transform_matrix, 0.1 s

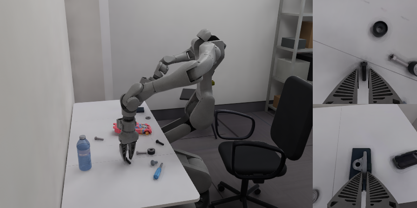R 401 -335 55, 53 0 -85, 0 -100 0, 9. L 503 425 28, 6 -10 -99, -87 -49 0, 29. Camera 485 1786 829, -10 -93 -34, -99 10 0
right matrix: 0.849 -0.002 0.528 0.401 0.001 -1.000 -0.004 -0.335 0.528 0.004 -0.849 0.055; gripper: 0.009
left matrix: 0.487 -0.871 0.061 0.503 -0.865 -0.491 -0.104 0.425 0.120 -0.002 -0.993 0.028; gripper: 0.029

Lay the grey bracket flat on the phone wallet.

right matrix: 0.848 -0.002 0.530 0.402 -0.001 -1.000 -0.002 -0.335 0.530 0.001 -0.848 0.053; gripper: 0.000
left matrix: 0.490 -0.870 0.057 0.501 -0.863 -0.494 -0.108 0.423 0.122 0.004 -0.993 0.023; gripper: 0.030
